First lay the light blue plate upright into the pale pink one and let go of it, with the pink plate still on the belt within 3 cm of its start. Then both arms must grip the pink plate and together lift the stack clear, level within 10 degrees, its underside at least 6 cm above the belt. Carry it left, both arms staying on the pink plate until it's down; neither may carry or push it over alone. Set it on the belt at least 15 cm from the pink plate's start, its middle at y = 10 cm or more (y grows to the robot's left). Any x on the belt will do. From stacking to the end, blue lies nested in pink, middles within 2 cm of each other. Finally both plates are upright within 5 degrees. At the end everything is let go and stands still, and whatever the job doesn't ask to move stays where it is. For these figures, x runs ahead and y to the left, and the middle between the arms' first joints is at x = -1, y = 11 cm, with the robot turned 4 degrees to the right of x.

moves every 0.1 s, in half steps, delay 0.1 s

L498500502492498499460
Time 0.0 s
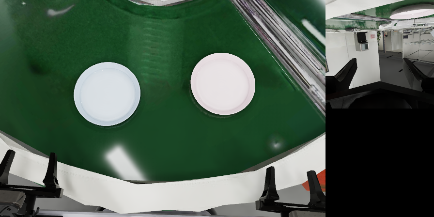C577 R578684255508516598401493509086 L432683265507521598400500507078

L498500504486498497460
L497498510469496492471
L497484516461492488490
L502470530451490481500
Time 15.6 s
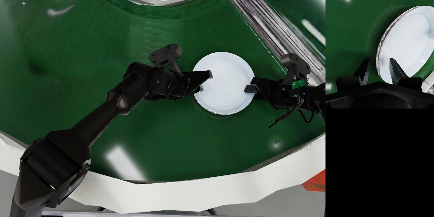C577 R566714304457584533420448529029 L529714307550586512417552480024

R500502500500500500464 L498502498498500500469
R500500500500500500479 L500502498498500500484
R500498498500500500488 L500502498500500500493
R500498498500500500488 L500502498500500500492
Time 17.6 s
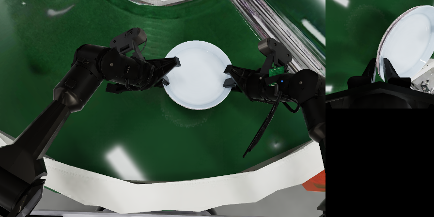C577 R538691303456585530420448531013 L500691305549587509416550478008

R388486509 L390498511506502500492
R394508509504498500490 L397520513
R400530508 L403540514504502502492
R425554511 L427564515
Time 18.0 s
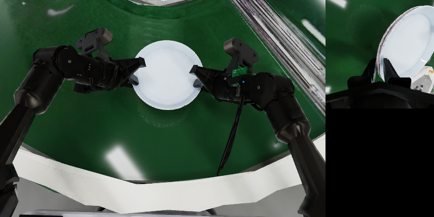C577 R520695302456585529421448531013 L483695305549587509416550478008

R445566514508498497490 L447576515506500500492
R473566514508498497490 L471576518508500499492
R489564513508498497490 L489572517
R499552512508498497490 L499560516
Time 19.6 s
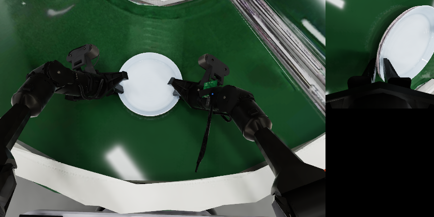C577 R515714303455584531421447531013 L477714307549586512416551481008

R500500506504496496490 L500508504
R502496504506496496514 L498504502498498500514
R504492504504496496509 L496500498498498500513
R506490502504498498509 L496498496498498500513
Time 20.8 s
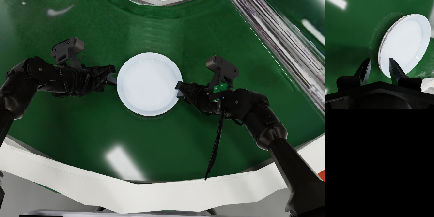C577 R521703297455584530420447528035 L469702308550585516417552480035

R546450491 L464462466492506501500
R530470498 L480482471492504501500
R518484505 L492494474490504501500
R513492509 L501500478490504501500
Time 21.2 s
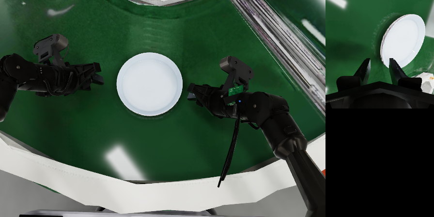C577 R525697294455584530420447528035 L464697306550585517417552480035

R511494509 L501502478490504501500
R511494511 L501504478492504501500
R511494511 L503504480492506501500
R509494511 L501504482492504501500
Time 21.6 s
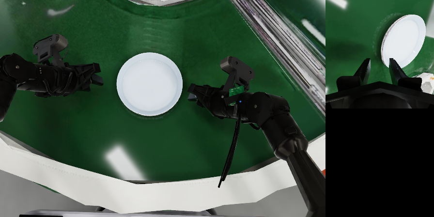C577 R526697295456584530420448528035 L464697305550586514417552480035

R507494510 L501502488494502500500
R503494508 L502502494
R500494506
R500496506
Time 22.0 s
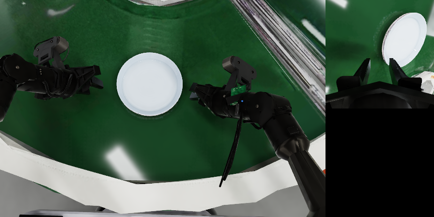C577 R526697295456584531420448529035 L464697304549586513417551479035

R500496506
R500498504
R500498504
hold
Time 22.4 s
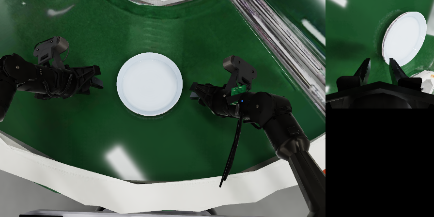C577 R527697295456584532420448529035 L464697304549586513417551479035

hold
hold
hold
hold
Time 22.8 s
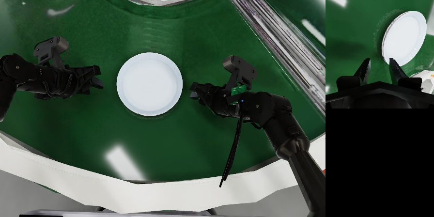C577 R527697295456584532420447529035 L464697304549586513417551479035

hold
hold
hold
hold
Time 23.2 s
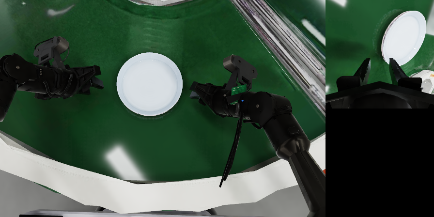C577 R527697296456584532420447529035 L464697304550586512416551479035

hold
hold
hold
hold
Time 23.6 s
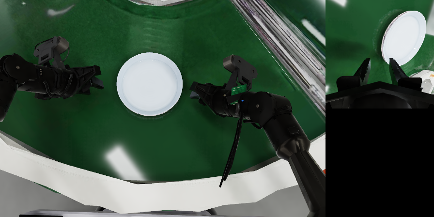C577 R527697296456584532420447529035 L464697304550586512416551479035

done
